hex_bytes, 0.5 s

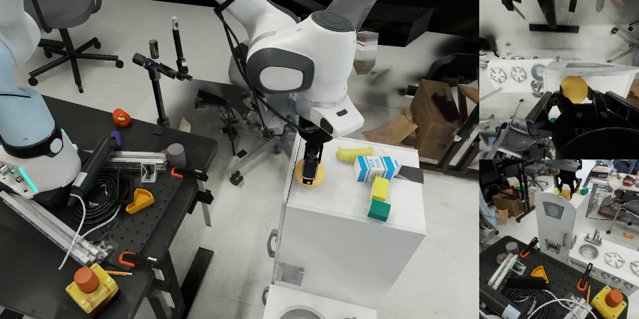R 154 604 551, 1 100 -1, 25 0 97, 57. Camera 744, 0 72 70, 100 0 0

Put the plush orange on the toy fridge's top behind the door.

7C4A86797800800800CE5
